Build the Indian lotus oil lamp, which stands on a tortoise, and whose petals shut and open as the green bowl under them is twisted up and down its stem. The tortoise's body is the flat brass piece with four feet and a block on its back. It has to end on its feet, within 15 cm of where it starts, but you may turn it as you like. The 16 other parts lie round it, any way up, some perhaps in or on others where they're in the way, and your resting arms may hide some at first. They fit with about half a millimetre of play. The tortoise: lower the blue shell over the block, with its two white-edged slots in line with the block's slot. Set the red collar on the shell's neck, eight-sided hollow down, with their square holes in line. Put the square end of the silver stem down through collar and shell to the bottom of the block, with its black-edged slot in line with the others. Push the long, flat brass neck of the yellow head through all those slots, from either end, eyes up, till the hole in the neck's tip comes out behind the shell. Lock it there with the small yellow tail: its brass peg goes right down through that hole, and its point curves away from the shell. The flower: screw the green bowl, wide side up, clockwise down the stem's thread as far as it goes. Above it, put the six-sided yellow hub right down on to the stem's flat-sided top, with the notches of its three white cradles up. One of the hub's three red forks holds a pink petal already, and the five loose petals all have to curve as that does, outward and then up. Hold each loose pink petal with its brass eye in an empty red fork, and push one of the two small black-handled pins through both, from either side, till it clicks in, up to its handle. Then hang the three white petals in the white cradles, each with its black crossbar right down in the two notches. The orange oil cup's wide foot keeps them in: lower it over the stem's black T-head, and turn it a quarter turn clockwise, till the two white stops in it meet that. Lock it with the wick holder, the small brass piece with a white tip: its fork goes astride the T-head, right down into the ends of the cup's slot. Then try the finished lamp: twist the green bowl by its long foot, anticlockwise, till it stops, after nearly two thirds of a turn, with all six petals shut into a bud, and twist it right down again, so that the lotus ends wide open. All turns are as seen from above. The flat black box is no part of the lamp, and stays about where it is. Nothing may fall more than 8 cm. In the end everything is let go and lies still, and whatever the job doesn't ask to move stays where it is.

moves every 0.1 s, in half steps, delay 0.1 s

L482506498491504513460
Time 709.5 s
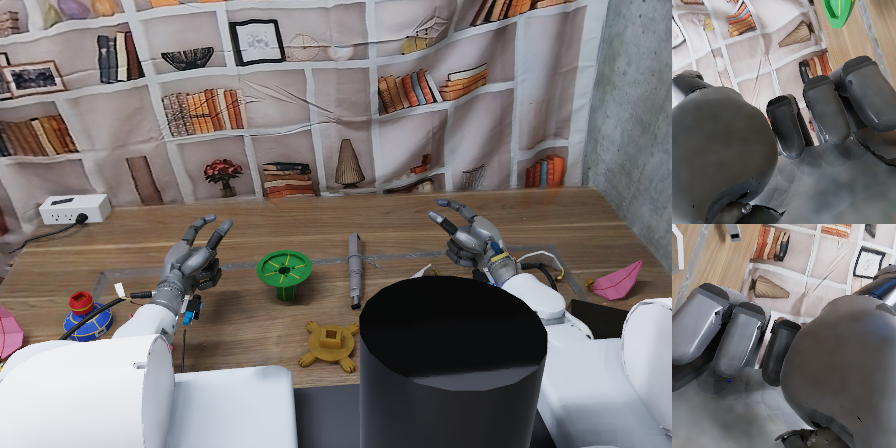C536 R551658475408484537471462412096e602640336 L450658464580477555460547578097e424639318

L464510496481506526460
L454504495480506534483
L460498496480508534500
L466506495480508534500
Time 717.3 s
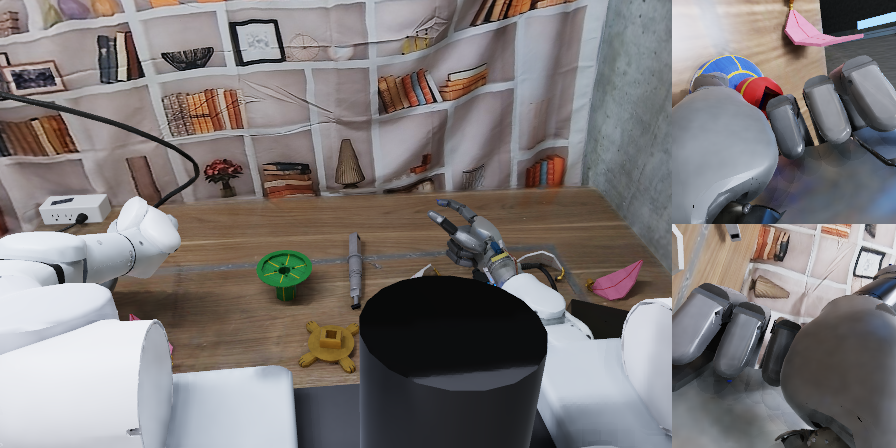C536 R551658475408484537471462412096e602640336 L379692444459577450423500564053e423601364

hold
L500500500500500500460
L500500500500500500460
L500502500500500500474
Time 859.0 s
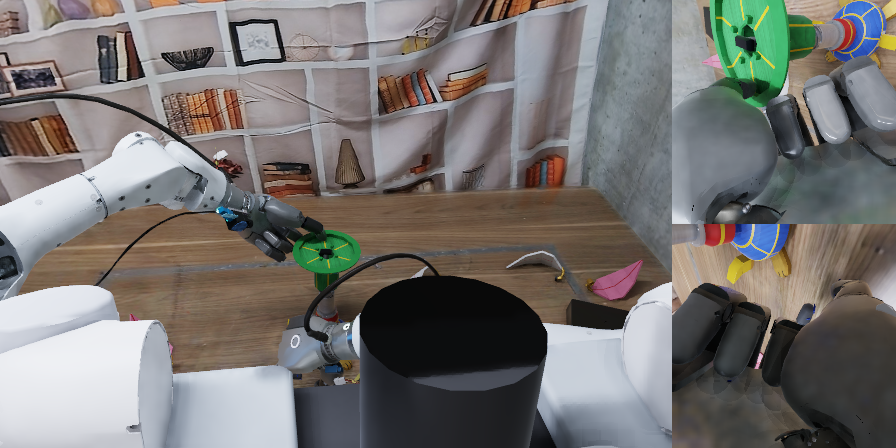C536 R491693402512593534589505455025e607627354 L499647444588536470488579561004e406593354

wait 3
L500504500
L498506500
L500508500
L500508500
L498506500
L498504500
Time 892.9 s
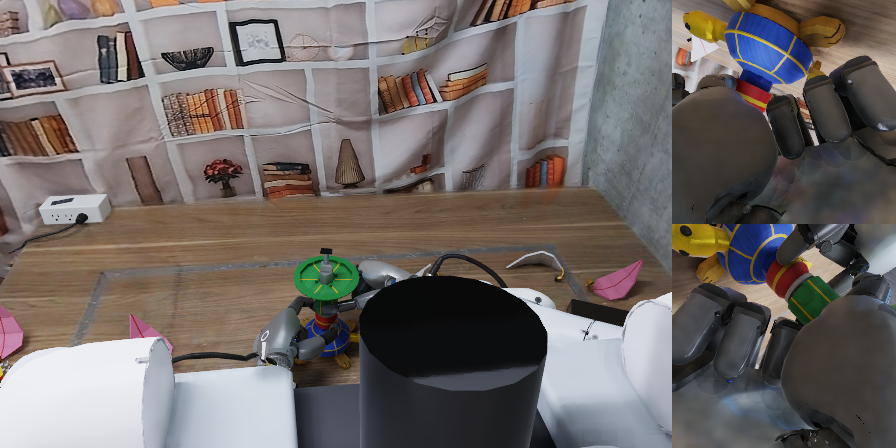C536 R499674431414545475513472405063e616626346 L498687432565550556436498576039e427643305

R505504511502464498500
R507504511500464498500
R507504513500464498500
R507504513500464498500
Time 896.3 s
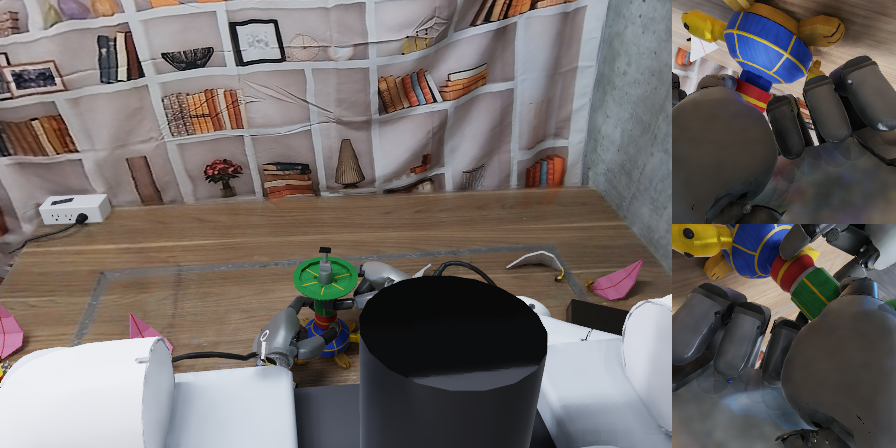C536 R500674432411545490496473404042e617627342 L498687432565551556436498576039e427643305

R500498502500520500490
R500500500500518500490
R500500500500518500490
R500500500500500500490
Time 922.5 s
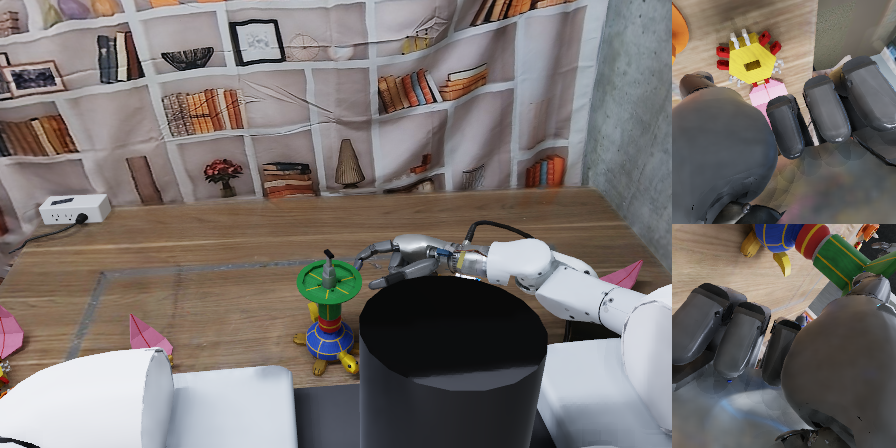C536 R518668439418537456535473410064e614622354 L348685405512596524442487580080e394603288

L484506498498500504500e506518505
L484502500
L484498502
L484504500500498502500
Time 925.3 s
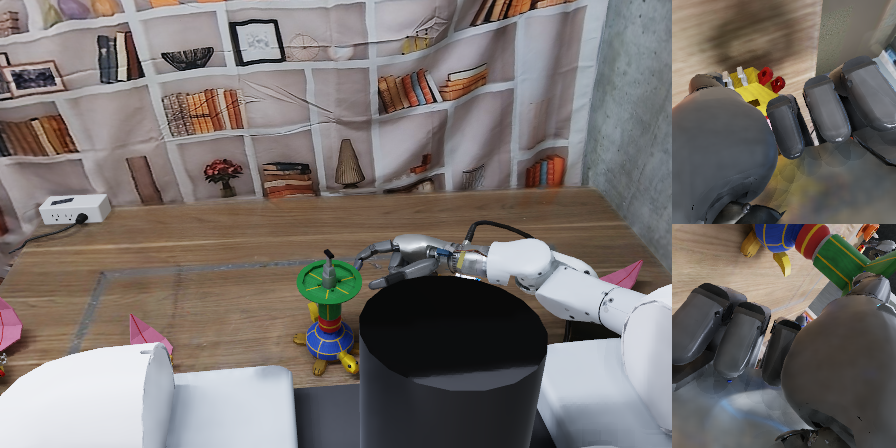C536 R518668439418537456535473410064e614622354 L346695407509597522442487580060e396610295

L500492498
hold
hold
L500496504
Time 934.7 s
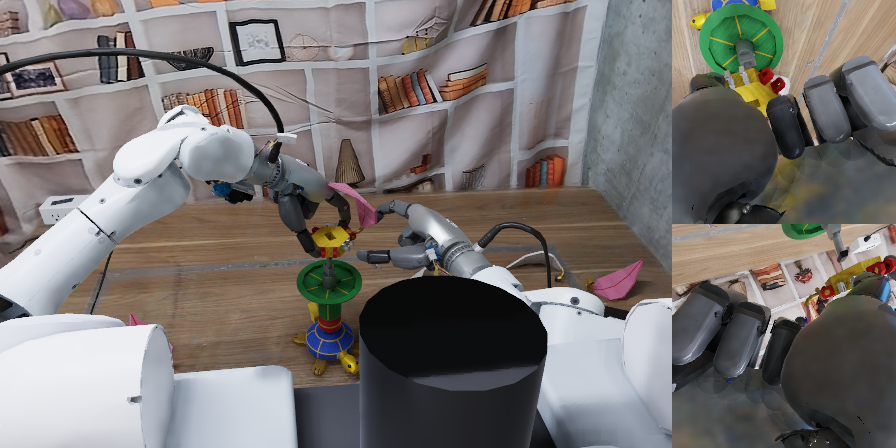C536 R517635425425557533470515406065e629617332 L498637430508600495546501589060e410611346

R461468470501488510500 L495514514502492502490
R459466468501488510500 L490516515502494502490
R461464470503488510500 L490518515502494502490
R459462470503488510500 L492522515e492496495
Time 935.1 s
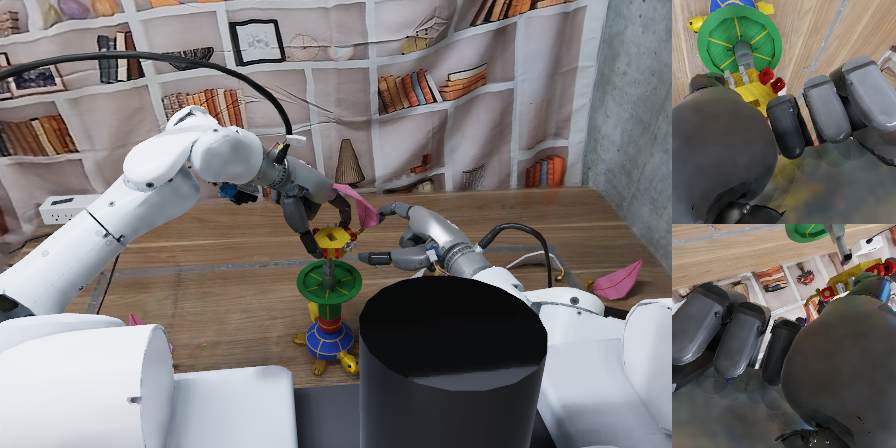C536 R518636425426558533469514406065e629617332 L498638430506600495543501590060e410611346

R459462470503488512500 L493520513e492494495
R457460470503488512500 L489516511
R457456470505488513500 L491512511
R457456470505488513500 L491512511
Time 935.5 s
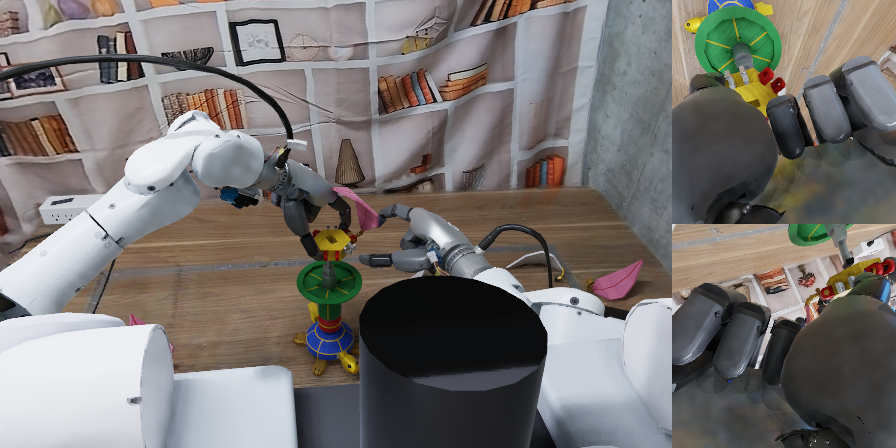C536 R518637425426559533469514406065e630617332 L498640431506600496543501590060e409610346

R457456470505488513500 L493510511
R457456470505488513500 L493510511
R457456470505488513500 L493510511
R457456470505488513500 L493510511
R457456470505488513500 L493510511
R457456470505488513500 L489508513
R457456470505488513500 L486504515500492502490
R457456470503488512500 L486510515500492502490
R457458470503488512500 L489518513502494502490
R457458472505488513500 L491518513
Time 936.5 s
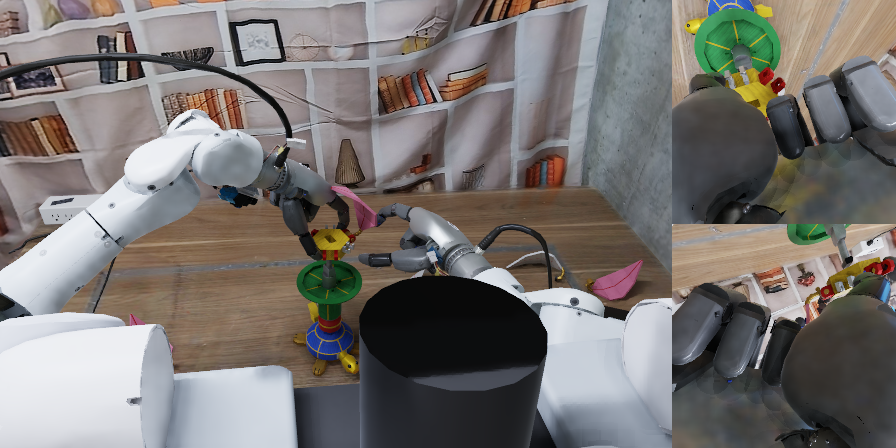C536 R518637425426558533469514406065e630617332 L497640431506600496542501591060e409610346

R457458470505488513500 L489516513
R457456470505488513500 L489516513
R457456470505488513500 L489514513
R457456470505488513500 L489514513
R457456470503488512500 L489514513
R457456470503488512500 L489514513
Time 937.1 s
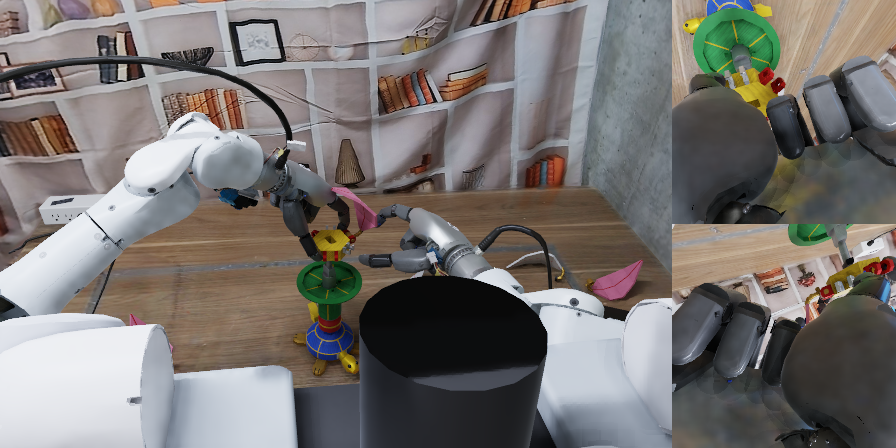C536 R518637425426559533469514406065e630617332 L498640431506600496542501591060e409610346

R457454472505488513500 L489514513
R457454472505488513500 L489512513
R457454470505488513500 L489512513
R457454470505488513500 L489508513
R457454472505488513500 L487502513500494502490
R457454472505488513500 L486508515500494502490
R459456472505488513500 L488516515
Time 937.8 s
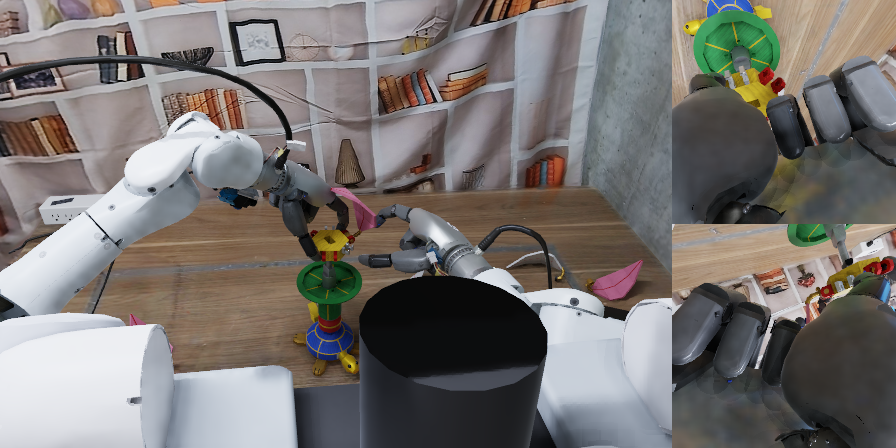C536 R518637425426559533470514406065e630617332 L497640431505600496542501591060e409610346

R459456472505488513500 L488518515
R459456472505488513500 L489518513
R457456470505488513500 L487516513500494502490
R457456470505488513500 L487514513500494502490
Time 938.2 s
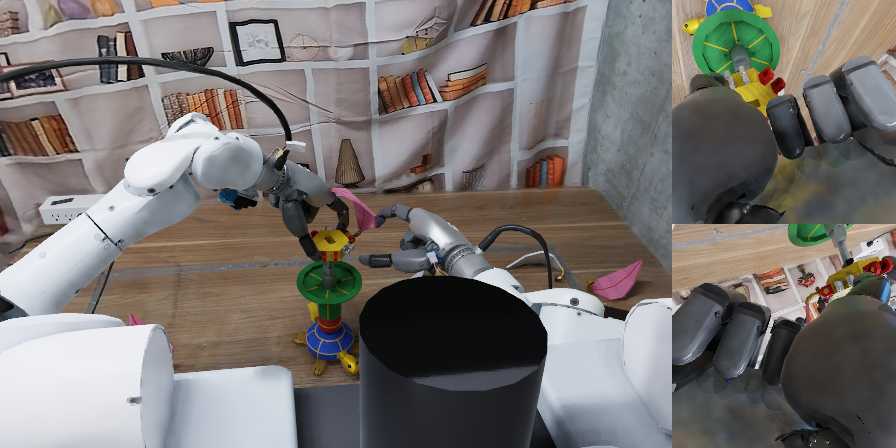C536 R518637425426559533470514406065e630617332 L497640431506600496542501591060e409610346

R457454472505488513500 L487514513500494502490
R457454472505488513500 L487514513500494504490
R457454472505488513500 L487514513500494504490
R457454472505488513500 L488514515
R459454472505488513500 L488514515
R459454472505488513500 L489514513
R457452472505488513500 L489514513
R457452472505488513500 L488516515500494502490
R459454472505488513500 L488518515500494502490
R459452472505488513500 L486522515500494502490
R457452472505488513500 L500500500500500500490
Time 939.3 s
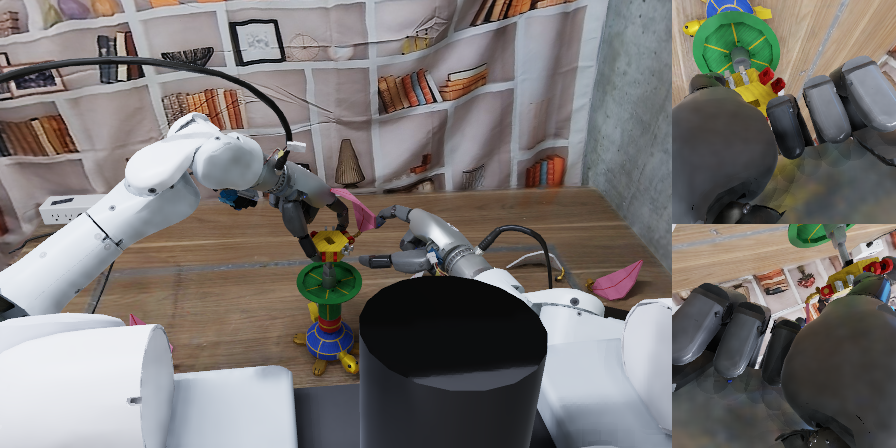C536 R518637425426559532470514406065e630617332 L497641431505600496542501591060e409610346

R457452472505488513500 L500500500
R457452472505490513500 L498502502
R459454472505490513500 L498504502
R459456472505488513500 L498504500
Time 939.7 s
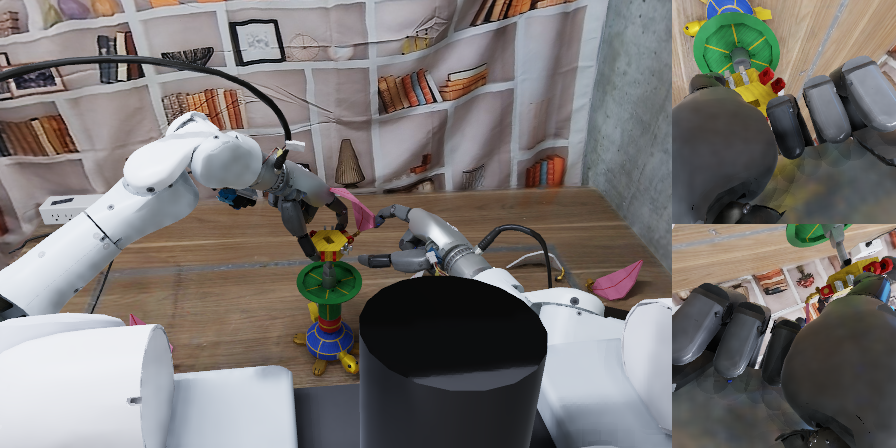C536 R518637424426558532470513406065e630617332 L497640431505600496542501591060e409610346

R460458474505488511500 L498504500
R462458474505490511500 L498504498
R462460474505490511500 L498506498
R462460474505490511500 L498506498
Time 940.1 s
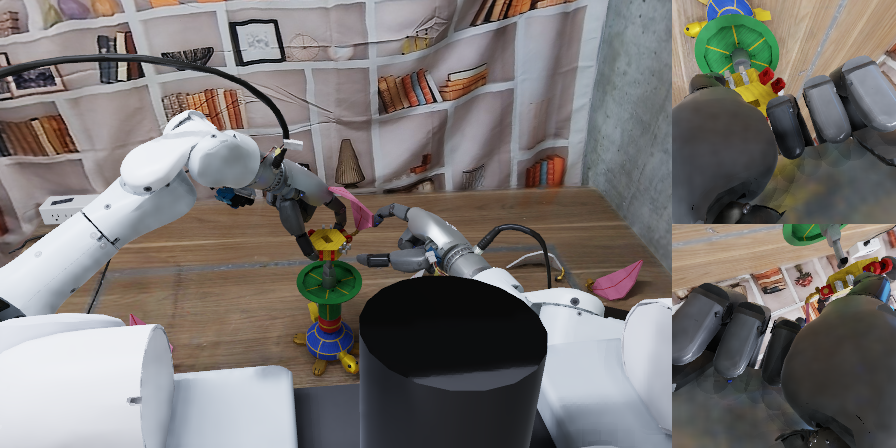C536 R517636424425558532470514406065e630617332 L496639431505600497542501591060e408610345

R464462476503490510500 L498506498
R466460476503490510500 L498504498
R466460478505490511500 L498504498
R468462479505492511500 L498504498
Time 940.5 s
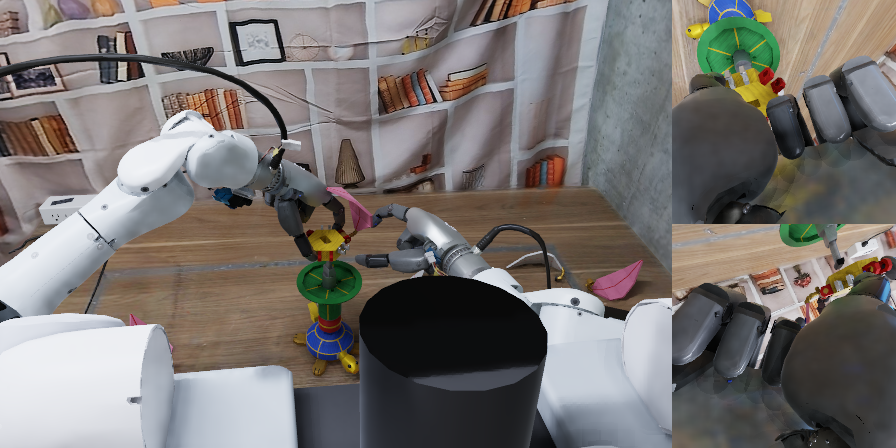C536 R516636423425558531471514405065e630617332 L495639430505600497542501591060e408610345

R468464479503492510500 L498504498
R470466479503492510500 L498506498
R470466481503492508500 L500508500
R472468481503492508500 L502508500
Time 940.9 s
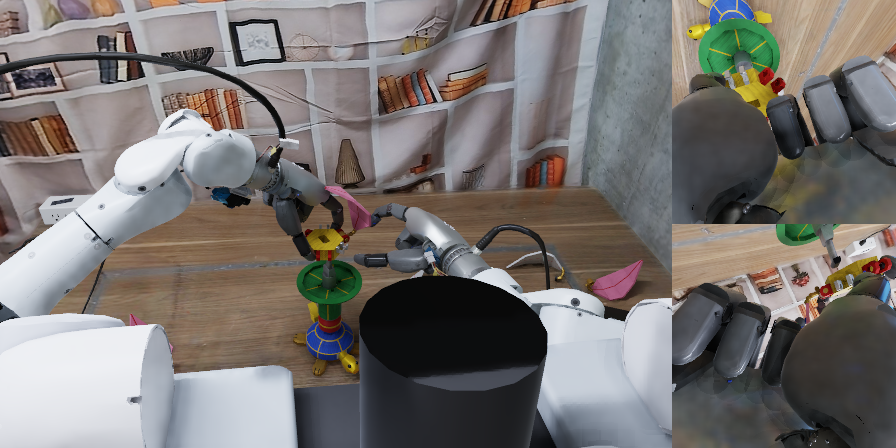C536 R516635423424557531471513405065e629617332 L495639430505600497542501591060e407609344

R472466481505492509500 L502506500
R472466481505492509500 L504512502
R472468481503492508500 L504518502
R472468481503492508500 L510512505
R470466481503492508500 L516506506496498500490
R470464481505492511500 L515506508
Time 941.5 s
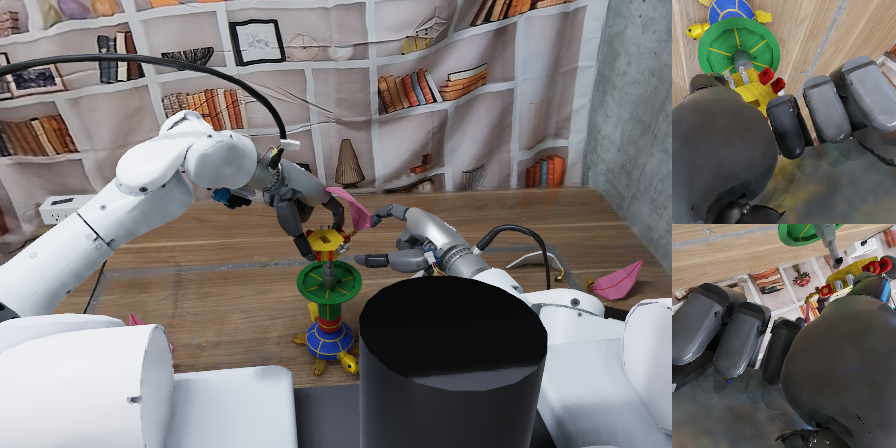C536 R516636423425558532471514405065e630617332 L495639430505600496541502591060e408610345

R468462479505490511500 L513508509
R464464476503490510500 L505514507
R462464474503490510500 L502520504
R460462474503490510500 L500520504
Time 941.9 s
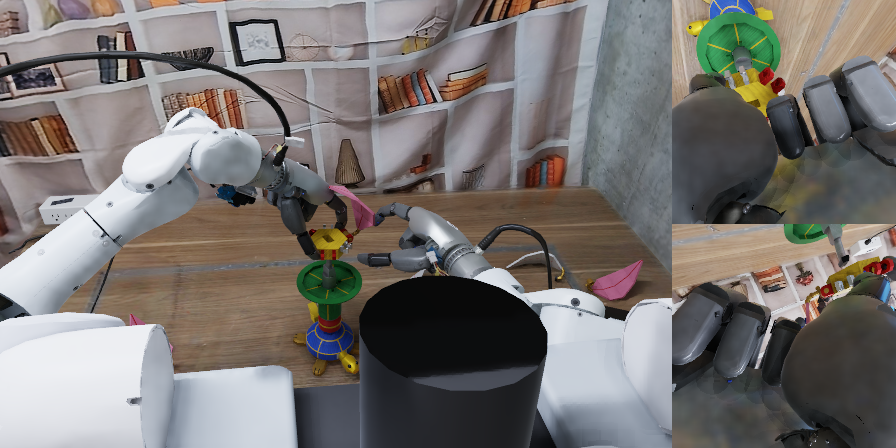C536 R518636424425558533470514406065e630617332 L497639431506600495541502591060e409610346

R460462474503488512500 L500518504e494496497
R460460474503488512500 L500514504e496494500
R460458474505488513500 L500512502
R460456474505490511500 L500512502
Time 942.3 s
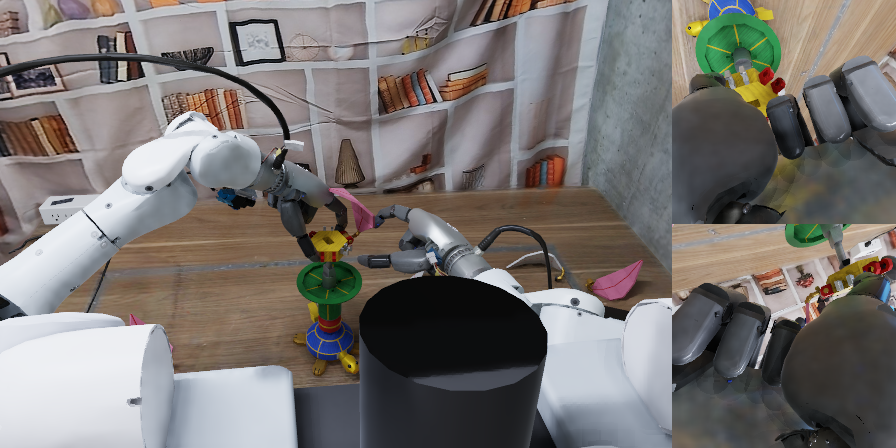C536 R518637424425558532470513406065e630617332 L497640431506600495542502591060e408609346

R460456474505490511500 L500512504
R460456474505490513500 L500512504
R460456474505490513500 L500512502
R460456474505488513500 L500512502
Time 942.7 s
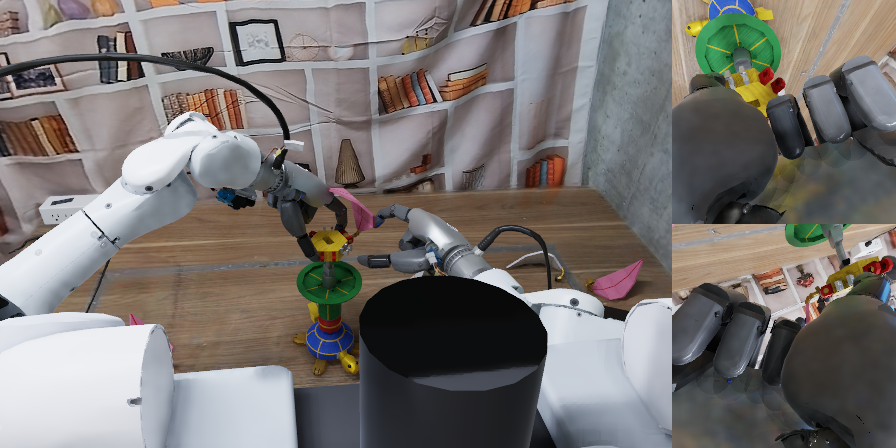C536 R517637424425558532470514406065e630617332 L497640431506600495542502591060e408609346

R460456474505488513500 L504506504
R460458474505490511500 L505500507
R460458474505490511500 L503508506
R460460474503488512500 L501516506
R461460472503488512500 L500520504
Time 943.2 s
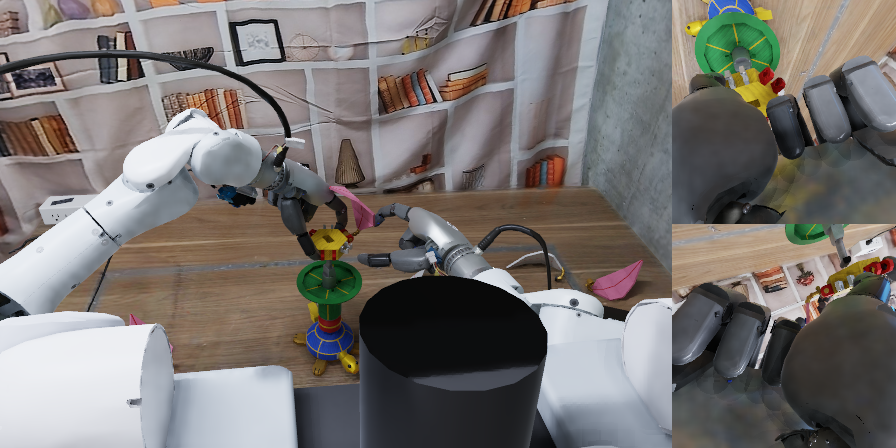C536 R518636424426558533470514406065e629617332 L497640431505600495541502591060e408609346

R461458472503488512500 L500518504
R459458472505488513500 L500516504
R458456474505490511500 L500514504
R458456474505490513500 L500514504
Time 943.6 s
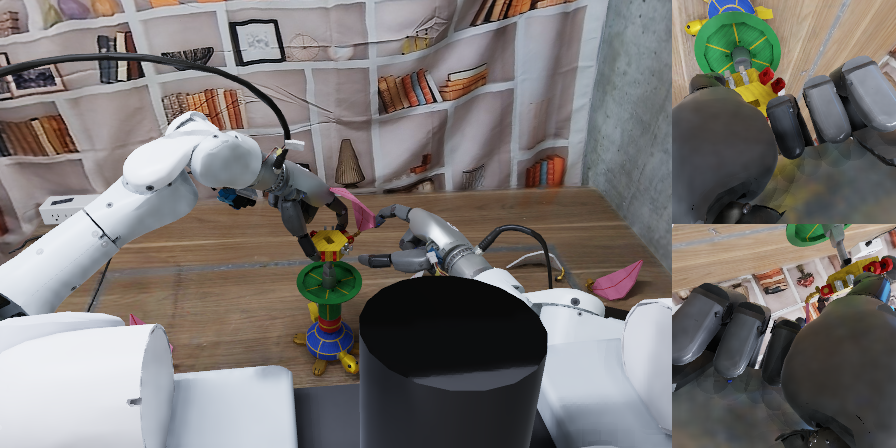C536 R518637424426558532470514406065e630617332 L497640431506600495542502591060e408609346

R459456472505488513500 L500514504
R459456472505488513500 L500514504
R459456472505488513500 L500514504
R458456474505488513500 L500514504
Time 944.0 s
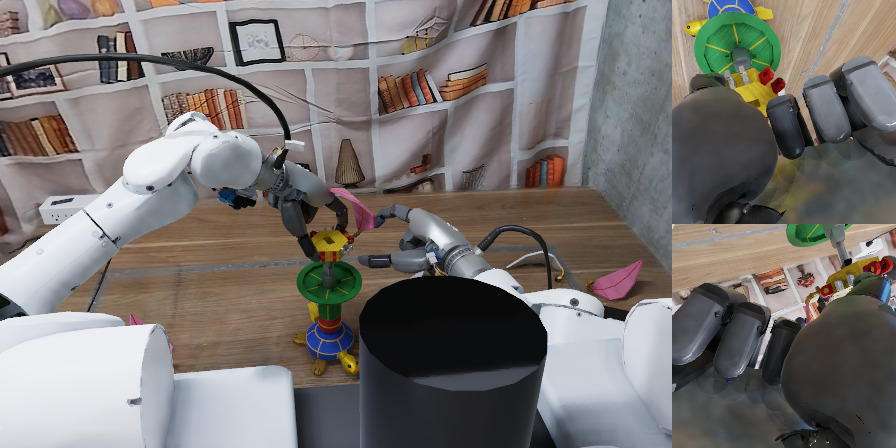C536 R518637424426558533470514406065e630617332 L497640431506600495542502591060e408609346

R458456474505488513500 L500514504
R459456472505488513500 L499514506500496502490
R459456472505488513500 L499516508
R459454472505488513500 L499518506
R459454472505488513500 L500500500500500500490
R459452472505488513500
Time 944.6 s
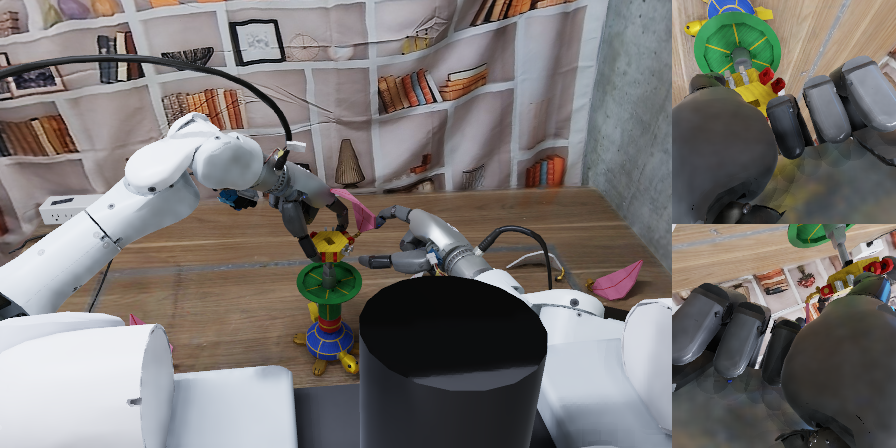C536 R518637424426559532470514406065e630617332 L497641431505600495541502591060e408609346

R458454474505488513500 L500502500
R460456474505490513500 L500504500
R460458474505490511500 L498504498
R460458474505490511500 L498504498
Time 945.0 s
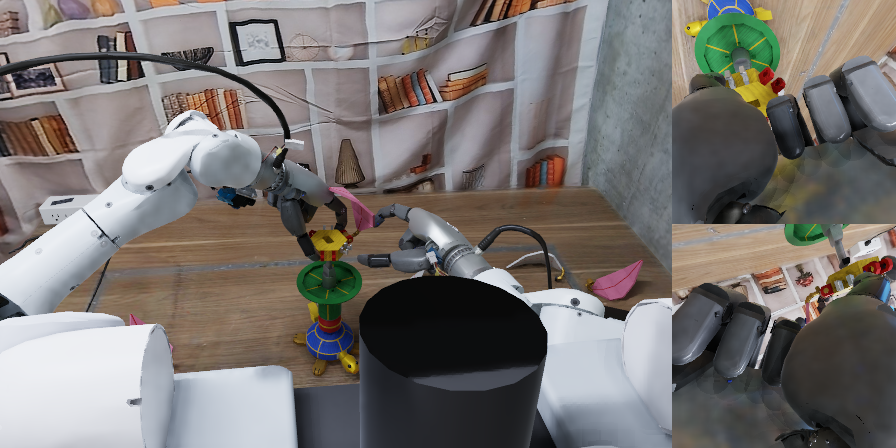C536 R517636424425558532470514406065e630617332 L496640431505600496541502591060e408609346

R462460474503490510500 L498506498
R464462474503490510500 L500506496
R464462476503490510500 L500504496
R466462476503490510500 L498504498
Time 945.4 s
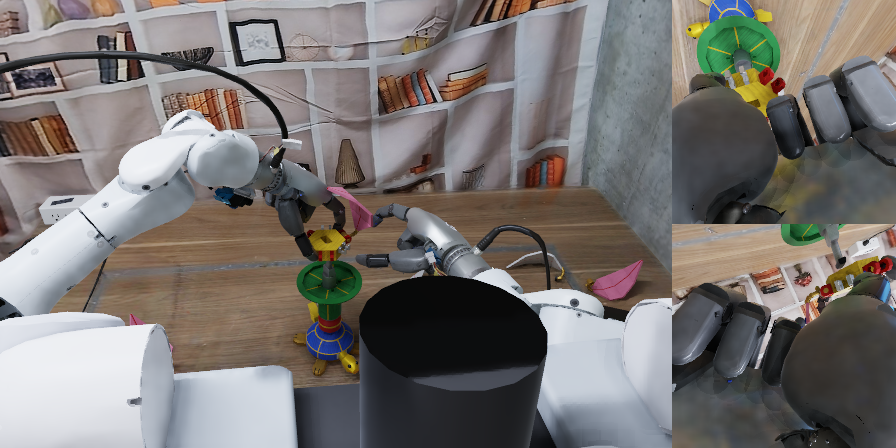C536 R517636424425558532470514406065e629618332 L496639430505600496541502591060e407609345

R466462478503490510500 L498504498
R468462479505492511500 L500504496
R470464479505492509500 L500504496
R470466481503492508500 L500504496
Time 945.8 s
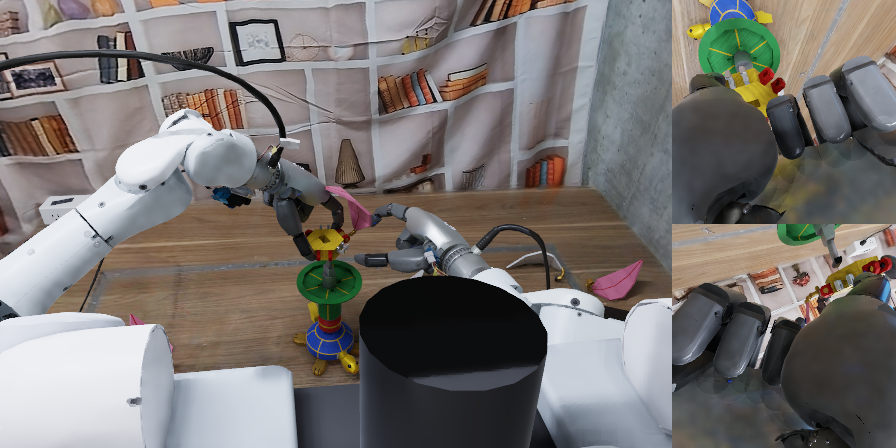C536 R516635423424557532471514405065e629618332 L495639430505600496541502591060e407608345

R470466481503492508500 L500506498
R472468481503492508500 L502506498
R474468481503492508500 L502508498
R474468481503492508500 L502508498
R472468481503492508500 L502506498
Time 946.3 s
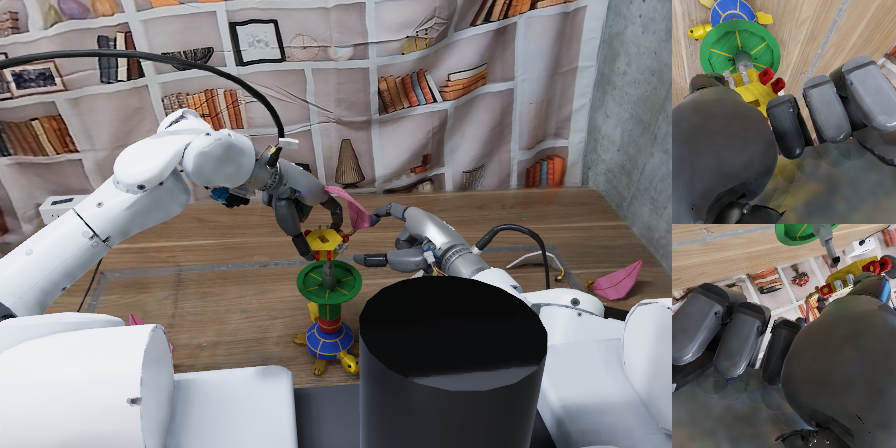C536 R516635423424557531471513405065e629618332 L495639430505600496541502591060e407608344

R472468483505492509500 L502506498
R474468483505492509500 L504512500
R474468483503492508500 L506518503
R474468483503494508500 L514512505
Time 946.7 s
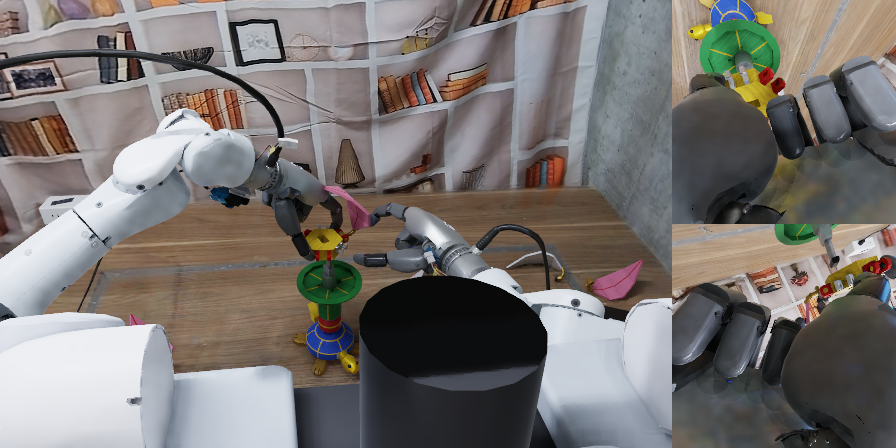C536 R516635423424557531471514405065e630617332 L495639430506600496541501591060e407608344

R472468481503492508500 L519504506
R470464481503492508500 L516504506
R466464478503490510500 L513508507
R464464476503490510500 L510514505
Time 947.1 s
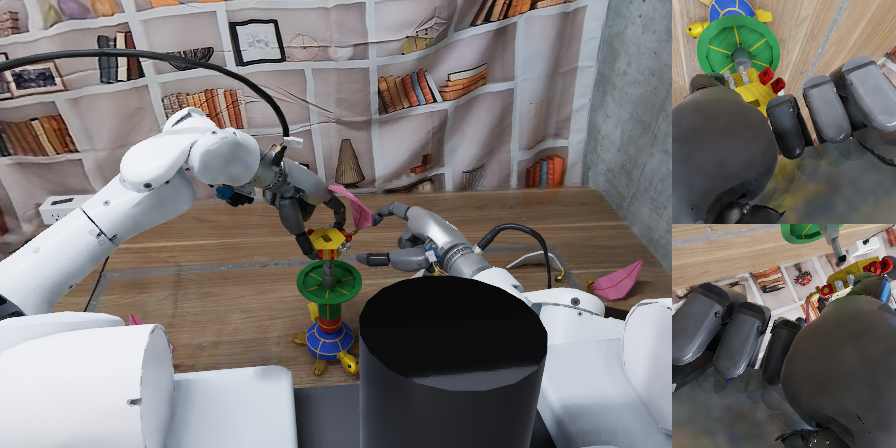C536 R517636424425558532470514406065e630617332 L496639430505600495541502591060e408609346

R464464476503490510500 L506518503
R462464474503490510500 L504520502
R462462474503490510500 L504518500
R460462474505490513500 L502516500
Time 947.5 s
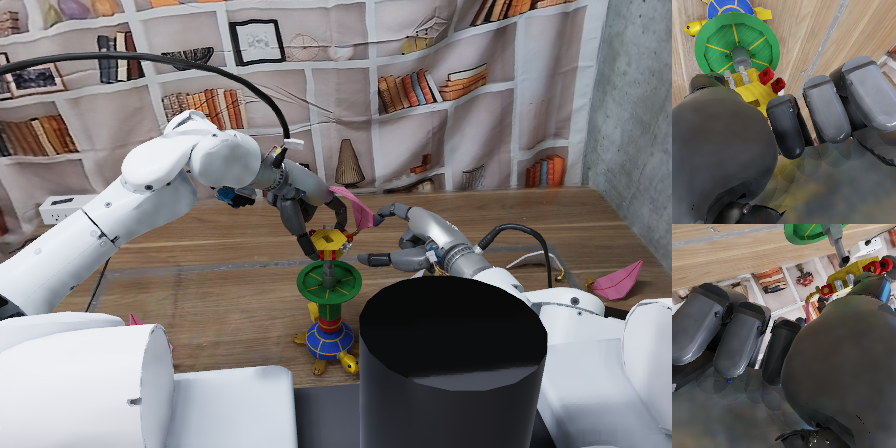C536 R517636424425558532470514406065e630617332 L497640431506600496541501591060e408609346

R460460474505488513500 L502514500
R460460474503488512500 L502512500
R460458474503490510500 L502512500
R462458474505490511500 L504512500
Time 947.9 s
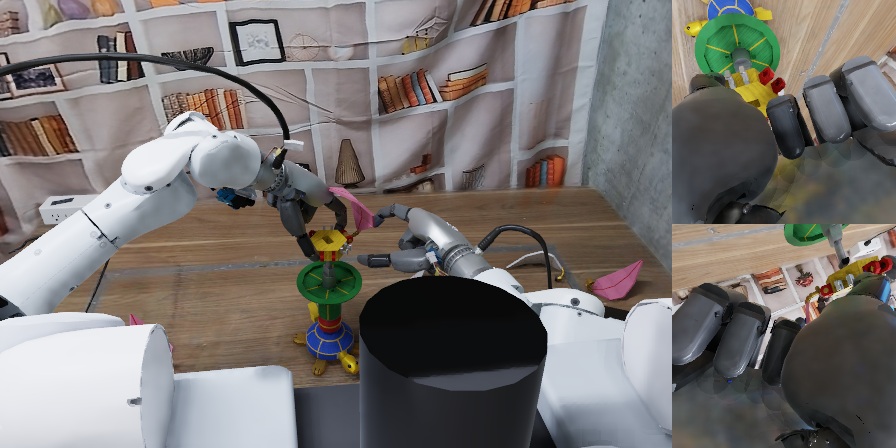C536 R517636424425558532470514406065e630617332 L496640431506600496541501591060e408609345

R462458474505490511500 L504512500
R462458474505488511500 L504512500
R460458474505488513500 L504512500
R460458474505490513500 L502512502
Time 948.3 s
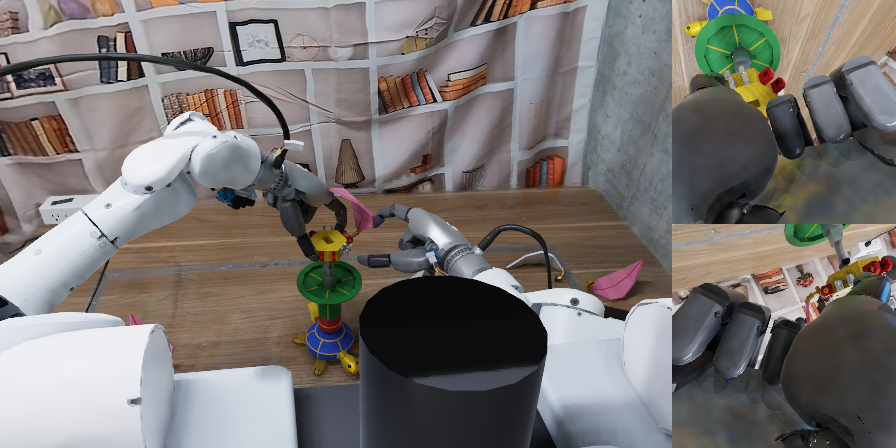C536 R517637424425558532470514406065e630617332 L496640431506600496542501591060e408609345

R460458474505490513500 L502512502
R460458474505490513500 L504512500
R462458474505490511500 L504512502
R460458476505490511500 L502512502
R460458476503488512500 L506506503
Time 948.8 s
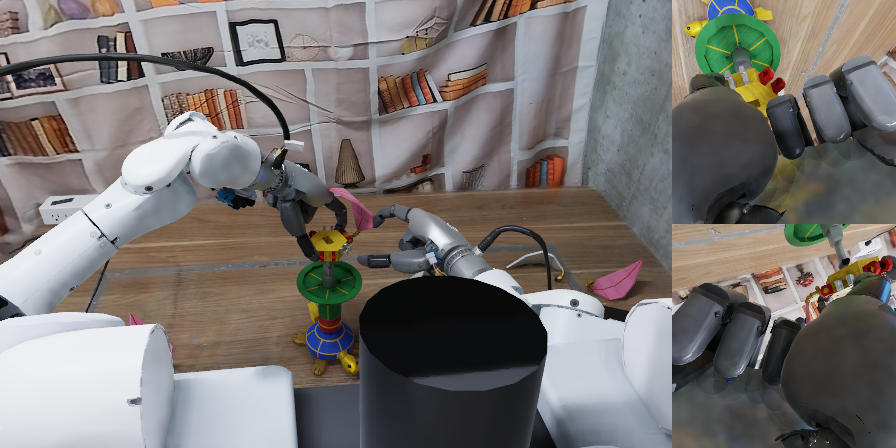C536 R517637424426558533470514406065e630617332 L496640431506600496542502591060e408609346

R460458474503488512500 L510500505498498502490
R462456474505490511500 L508506505
R462458474505490511500 L506516505
R461460472503488512500 L504522504
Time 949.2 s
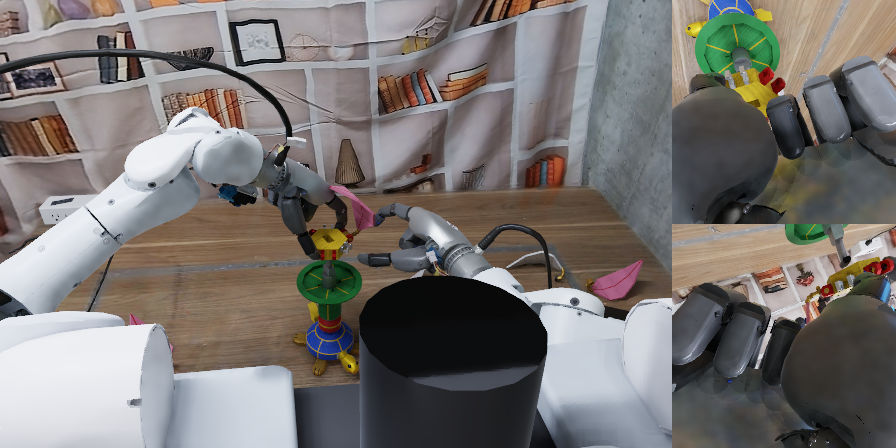C536 R518636424426558533470514406065e630617332 L497639431505600495541503591060e409609347

R459460472503488512500 L502518502
R459458472505488513500 L500516502
R457456472505488513500 L500514504
R457456472505488513500 L500514502
